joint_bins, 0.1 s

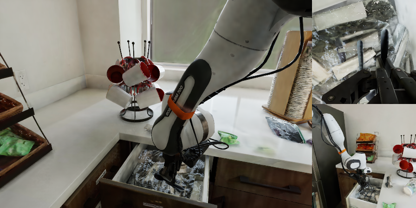R joints -2 13 -3 -144 2 158 -21, 461 -45 -57, 0 0 -100, -24 97 0, 9. Camera 83 363 467, 70 -61 -37, -65 -76 1

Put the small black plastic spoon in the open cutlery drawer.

128 131 128 129 129 131 128 1
